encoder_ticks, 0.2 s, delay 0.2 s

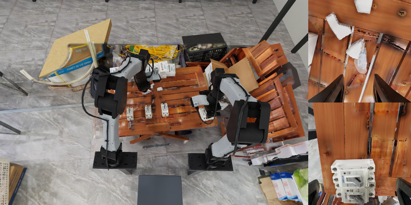R joints -2 91 60 -62 -7 -103, 255 -219 69, -5 13 -99, 98 18 -2, 97. L joints -16 117 91 -59 4 52, 386 105 57, 5 -9 -99, -93 -37 -2, 37. Camera -136 36 883, 46 1 -89, 2 -100 0
2022,3088,2732,1345,1966,877,97,1862,3383,3079,1378,2092,2636,37

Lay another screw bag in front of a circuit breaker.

2023,3083,2736,1343,1966,879,98,1862,3393,3070,1386,2117,2656,38
